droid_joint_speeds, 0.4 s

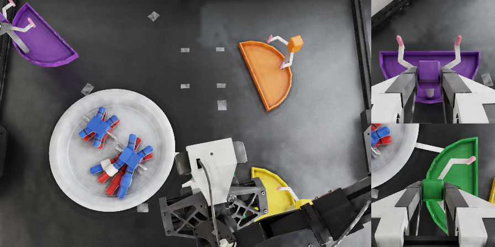R joints 25 21 -4 -34 83 110, -71 -29 162, 54 12 -83, 21 -98 0, 20. L joints 81 -49 66 -46 40 66, 211 330 185, 53 -56 -64, -73 -69 0, 20. Camera -160 2 802, 28 0 -96, 0 -100 0

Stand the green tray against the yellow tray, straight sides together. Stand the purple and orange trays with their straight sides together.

[0.10, 0.22, -0.19, 0.11, 0.22, 0.40, 1.00, 0.06, -0.05, -0.01, 0.03, 0.08, -0.02, 1.00]
